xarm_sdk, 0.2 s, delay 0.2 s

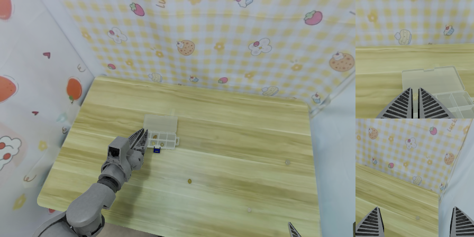R 370 -246 202, 94 3 -33, 13 -95 28, 118. L 616 250 63, 83 -13 -55, -15 -99 0, 10. Camera 391 56 707, 41 10 -91, 10 -99 -7
right.set_servo_cartesian([369.9, -245.5, 202.5, 139.7, -64.1, 45.1])
right.set_gripper_position(838)
left.set_servo_cartesian([616.2, 249.6, 63.0, 179.6, -56.9, -8.3])
left.set_gripper_position(68)

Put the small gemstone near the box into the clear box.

left.set_servo_cartesian([614.8, 253.4, 52.1, 179.7, -56.5, -8.6])
left.set_gripper_position(47)
